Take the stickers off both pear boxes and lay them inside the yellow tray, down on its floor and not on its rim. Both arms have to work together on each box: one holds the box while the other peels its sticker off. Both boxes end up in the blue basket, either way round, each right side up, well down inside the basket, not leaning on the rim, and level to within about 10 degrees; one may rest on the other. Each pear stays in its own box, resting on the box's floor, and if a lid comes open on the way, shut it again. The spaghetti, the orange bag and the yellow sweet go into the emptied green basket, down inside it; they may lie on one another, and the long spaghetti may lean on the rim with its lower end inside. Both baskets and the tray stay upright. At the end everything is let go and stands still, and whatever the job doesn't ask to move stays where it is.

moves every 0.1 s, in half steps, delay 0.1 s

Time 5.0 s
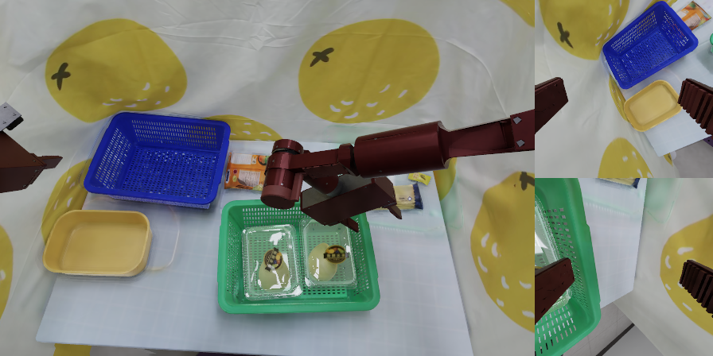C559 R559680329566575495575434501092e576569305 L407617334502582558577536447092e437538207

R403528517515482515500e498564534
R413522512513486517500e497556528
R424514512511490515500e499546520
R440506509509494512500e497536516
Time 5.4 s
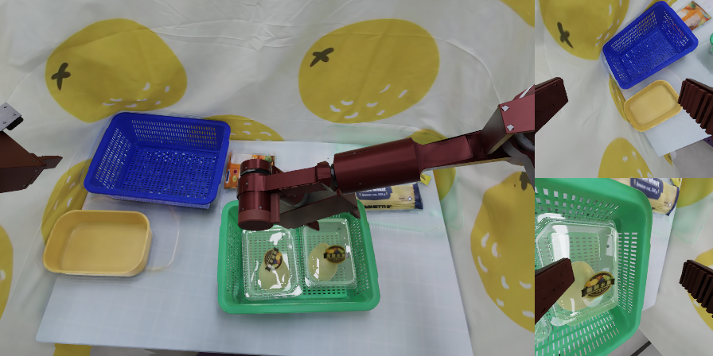C559 R538686333555583511583444503092e576582312 L407617334502582558577536447092e437538207

R456504506506496510500e499524510
R472502505504496508500e500514506
R488500503e500504502
hold
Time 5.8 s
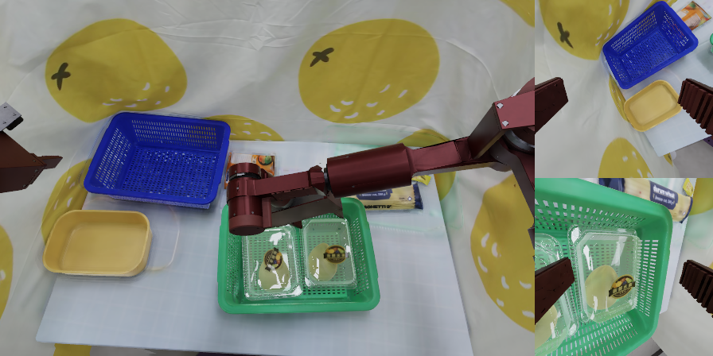C559 R532687334551585514586448502092e576587314 L407617334502582558577536447092e437538207

hold
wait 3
R500520502
R498540504
R500552502
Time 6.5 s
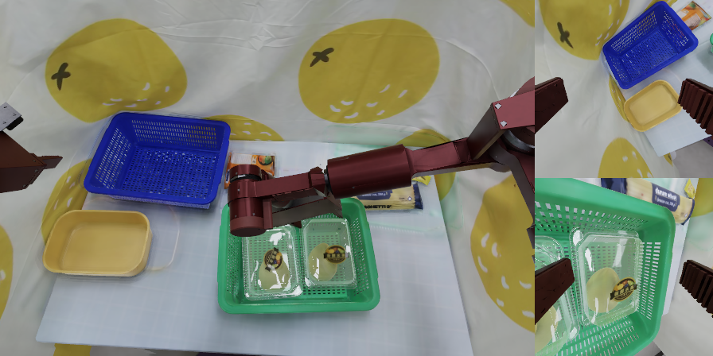C559 R532689334550585515586449503092e576589315 L407617334502582558577536447092e437538207

R500558502e497558518
R500552500e501560518
R500546496
R492528498
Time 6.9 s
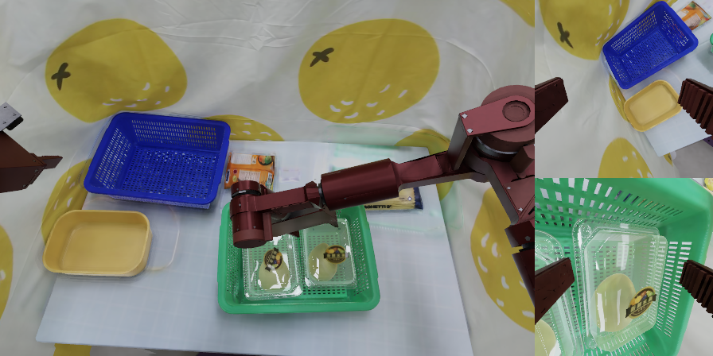C559 R531701334550585515586449504092e575598317 L407617334502582558577536447092e437538207

R484514499
R492514498e498538508
R504518500e510544509
R510522500
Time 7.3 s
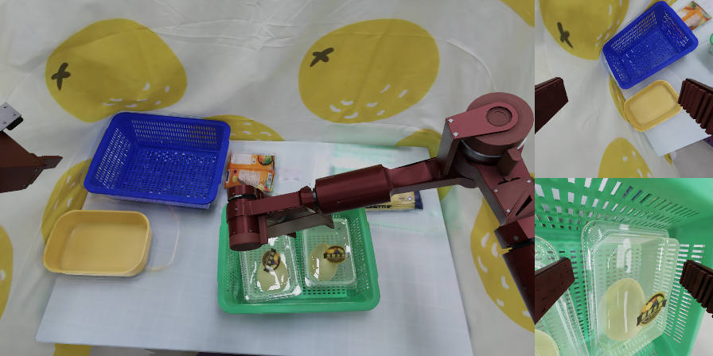C559 R530704334551585515586448503092e574603318 L407617334502582558577536447092e437538207

R514520499
R510522500500500500486
R508524500500500498486e508536506
R502514500500500500460e506532506
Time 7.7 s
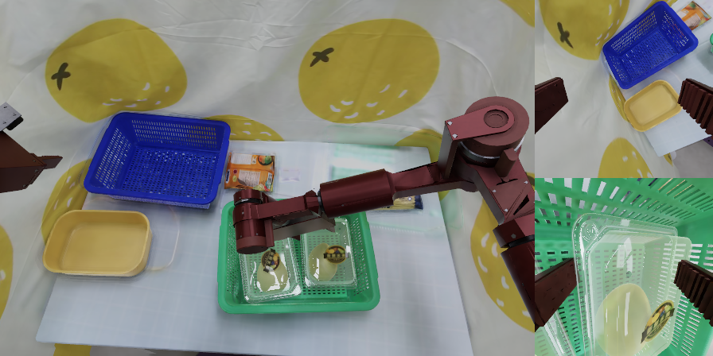C559 R532709334551585515585448503080e576607319 L407617334502582558577536447092e437538207

R500504500500500500460
R500500500500500500460
R500502500500500500460
R498502500500500500460
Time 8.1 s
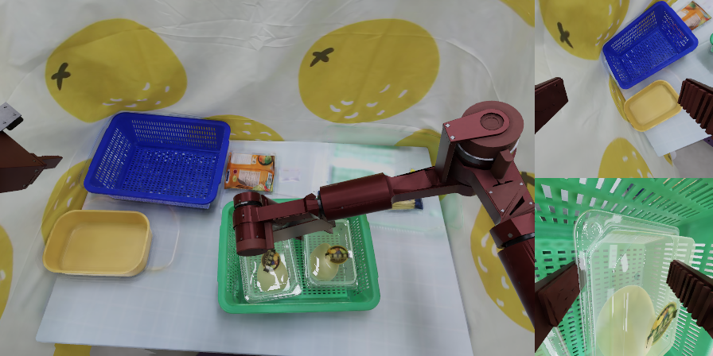C559 R532709334552584515585447503069e577611320 L407617334502582558577536447092e437538207

R498502500500500500460
R494496500
R488492499
R484486499
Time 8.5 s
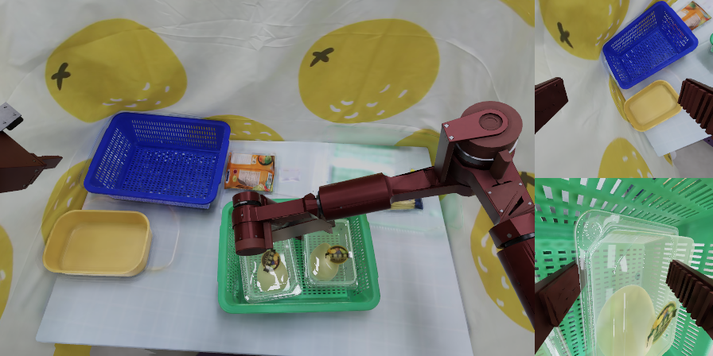C559 R532709334552584515585447503067e576611320 L407617334502582558577536447092e437538207

R482480499500500502460e496512500
R482476499500500504460e506512502
R480476499500500508460
R482476499499500512460
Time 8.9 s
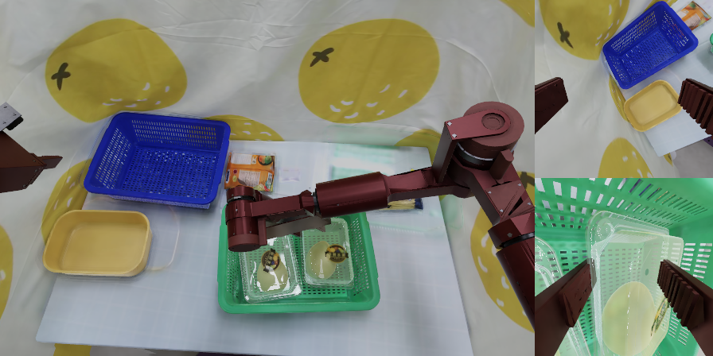C559 R529705334550585515586449502052e577611320 L407617334502582558577536447092e437538207

R486474501499502516460
R494478502501502522460
R502484502501500524460e572498504
R512488501499500524460e582502502
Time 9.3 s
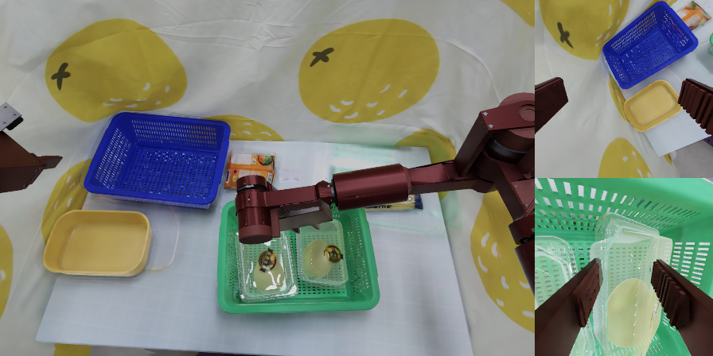C559 R526700334538591515592461503041e585608320 L407617334502582558577536447092e437538207

R520490503499502524460
R512494501499500514460
R504498504
hold
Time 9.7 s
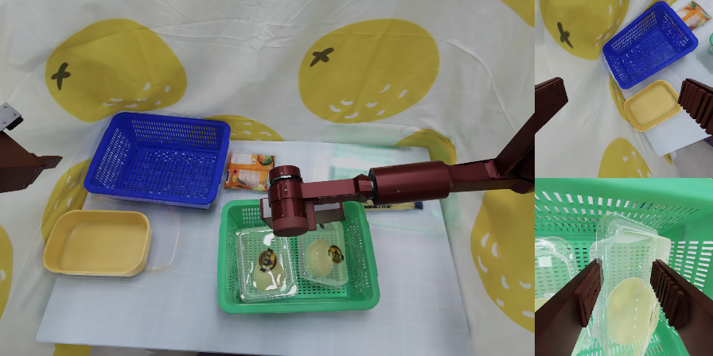C559 R529698334526596514596473502040e598608320 L407617334502582558577536447092e437538207

hold
R512492499500500496515
R526482501500500492515
R532480500501500486512
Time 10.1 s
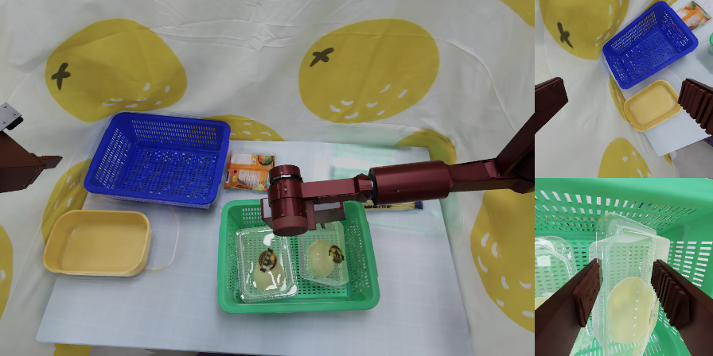C559 R530697334527595514596472503047e597608320 L407617334502582558577536447092e437538207

R532478500501500480500
R534480502501500476500
R538484502501500476500
R530490501501500484500
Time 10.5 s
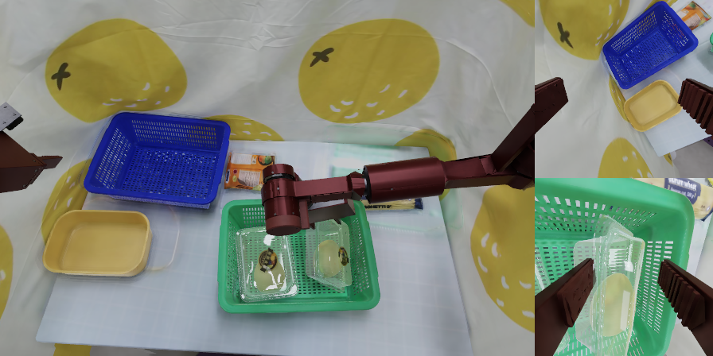C559 R537693334541590515591458503054e594605320 L407617334502582558577536447092e437538207

R524492501501500488500
R514496499500500494507
R504500500500500498507
hold
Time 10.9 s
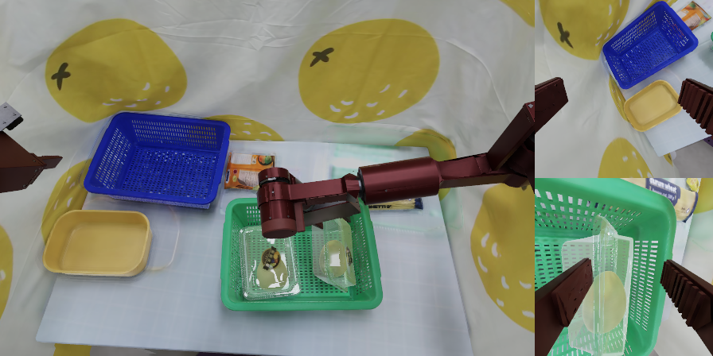C559 R541692334548587515587451503059e592603320 L407617334502582558577536447092e437538207

hold
hold
hold
R488502493500500504517
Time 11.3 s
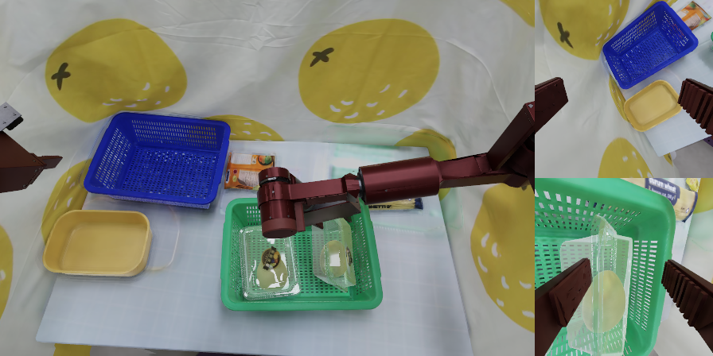C559 R541692334548586515587451503060e592603320 L407617334502582558577536447092e437538207

R473504485500500506517
R467506484500500506519
R465506482498500508515
R482504491
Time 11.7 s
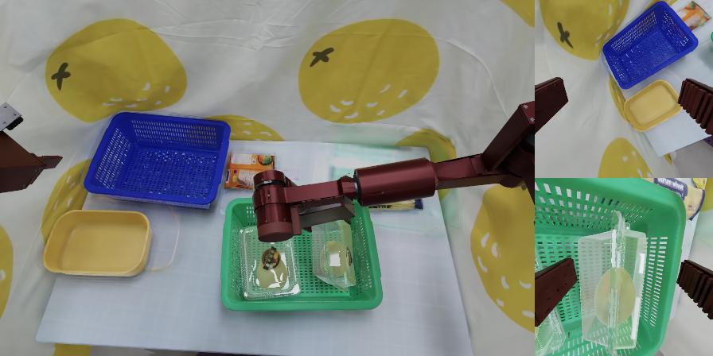C559 R537692332545588515589454502089e591604320 L407617334502582558577536447092e437538207

R494500498
hold
hold
R502506500
R504514500
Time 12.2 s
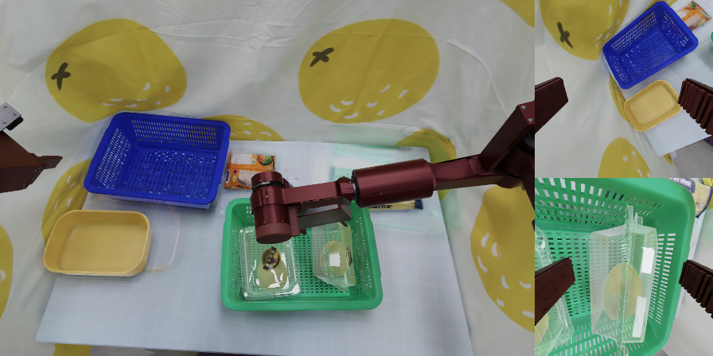C559 R535693331543589515590456502091e590605320 L407617334502582558577536447092e437538207

R510526500
R514536499
R516538499
R518538501
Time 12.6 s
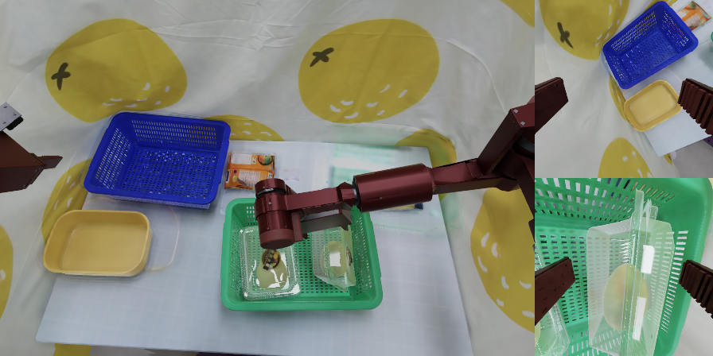C559 R537699331543589514590456503091e591607320 L407617334502582558577536447092e437538207

R512528499
R508522500
R504512500500500500460
R502502500500500500460
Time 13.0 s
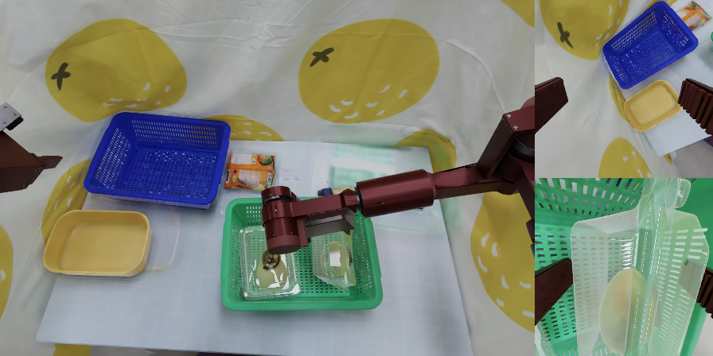C559 R539704331543589514590456503082e592610321 L407617334502582558577536447092e437538207

R500500500500500500460
R500500500500500500460
R500500500500500500460
R498500500500500500460
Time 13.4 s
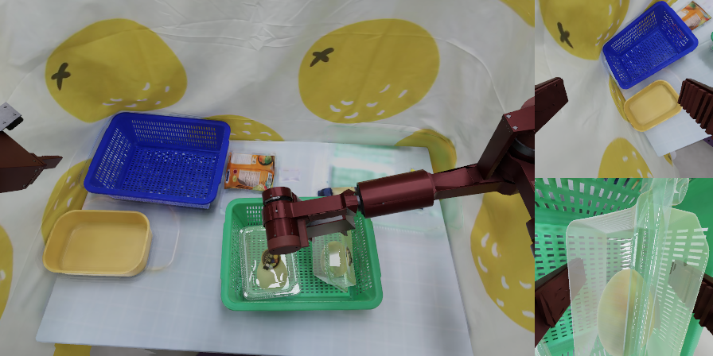C559 R539704331544589514590456503072e593610321 L407617334502582558577536447092e437538207

hold
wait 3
R500484500 L526504501491490484466
R498468500 L552506501482480467466
R496432500 L598512499465464442487
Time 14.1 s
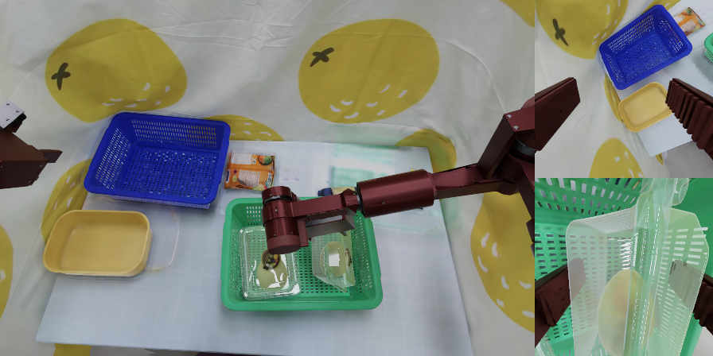C559 R539703331543589514590456502072e593609320 L411617335506584554582527450065e437537210

R494400500 L634518495450450422500e460466578
R492392500 L634516491444448427500e448464581
R494392502 L625518486438448431500
R496422502 L621516484433446435500
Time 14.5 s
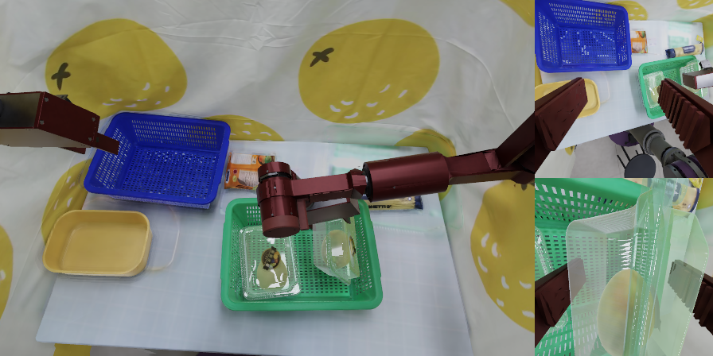C559 R537683331543589514590456503072e593599319 L437620333537588530593466487059e431531225

R496450502 L621518480425446436500
R498478500 L613516482417448442500e449488603
R502496500 L603514487413450446500e445494607
L588514494414454452500
